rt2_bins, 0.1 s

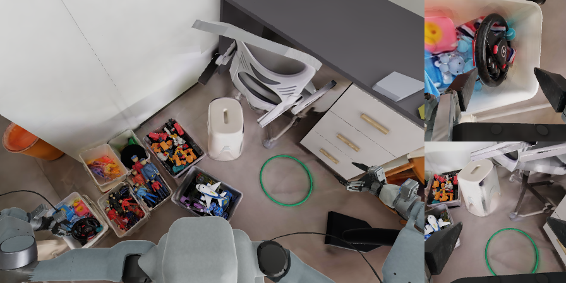R 303 -572 674, 71 40 -58, 48 -87 -1, 101. L 145 707 298, -8 -31 -95, -72 -64 27, 71. Camera 59 -25 1531, 41 -2 -91, -4 -100 0

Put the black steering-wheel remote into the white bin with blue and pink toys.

0 128 128 128 128 128 128 0 128 130 139 128 129 128 76
